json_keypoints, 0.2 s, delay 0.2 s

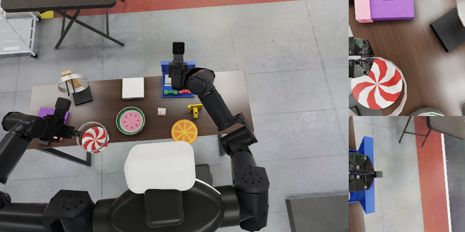R 644 -100 175, 68 -7 -73, -11 -99 -1, 0. L 371 405 87, 16 -6 -99, -36 -93 0, 3. Camera 38 -32 1269, 30 -2 -95, -11 -99 -1
{"right": {"points": [561.8, -92.0, 262.1, 645.0, -90.1, 175.0, 642.7, -110.0, 174.8]}, "left": {"points": [352.1, 412.5, 205.2, 366.9, 394.5, 86.9, 375.1, 416.1, 86.9]}}

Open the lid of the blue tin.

{"right": {"points": [578.4, -96.1, 264.5, 660.0, -95.9, 176.0, 657.8, -115.8, 176.1]}, "left": {"points": [352.1, 412.4, 205.3, 367.6, 395.8, 87.0, 374.8, 414.5, 87.0]}}
